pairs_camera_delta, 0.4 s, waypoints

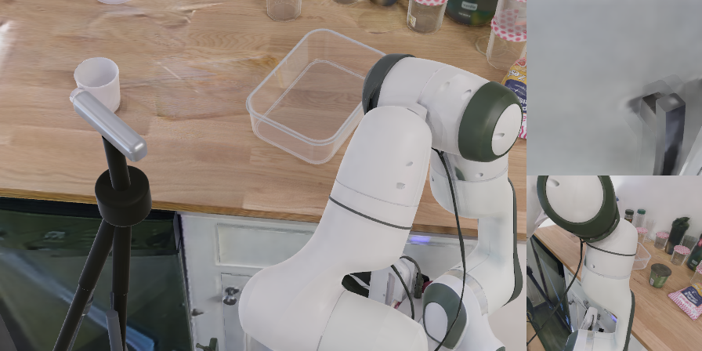R 143 177 1626, -66 -36 66, -4 90 44, 12. Camera 1235, 0 -63 -78

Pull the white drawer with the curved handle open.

position x=-4 y=+33 z=-24 rotation rx=-1.8 ry=-9.5 rz=-3.9 grip=-12
